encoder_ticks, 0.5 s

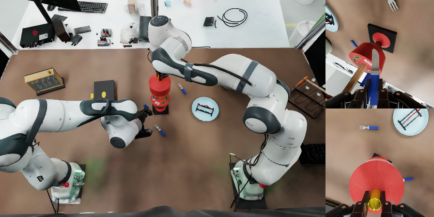R joints 37 22 16 -74 -7 96 113, 443 -20 373, 0 0 -100, -87 -49 0, 23. L joints -44 0 -19 -141 102 147 14, 331 62 202, 74 -29 -60, -2 89 -46, 15. Camera -150 -28 1208, 44 -1 -90, -1 -100 0
2473,2303,2231,1202,1972,3146,3330,23,1548,2053,1832,440,3206,3725,2212,15

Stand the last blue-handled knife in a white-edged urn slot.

2473,2303,2231,1202,1972,3146,3330,0,1563,2086,1830,480,3395,3716,2478,0
